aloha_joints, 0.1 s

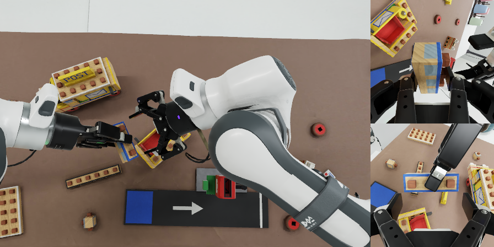R joints -17 28 59 -92 33 124 -97, 511 107 311, -24 78 -58, 91 39 15, 87. L joints -37 -6 25 -119 -53 107 5, 497 149 286, -10 -78 -62, 16 -63 76, 44. Camera 450 10 878, 15 -2 -99, 0 -100 2
[-0.647, -0.097, 0.433, -2.081, -0.920, 1.868, 0.079, 0.50, -0.303, 0.485, 1.032, -1.613, 0.583, 2.165, -1.694, 0.99]

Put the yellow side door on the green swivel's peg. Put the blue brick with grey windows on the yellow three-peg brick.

[-0.655, -0.059, 0.432, -2.044, -0.936, 1.848, 0.085, 0.04, -0.300, 0.495, 1.030, -1.608, 0.581, 2.161, -1.698, 1.00]
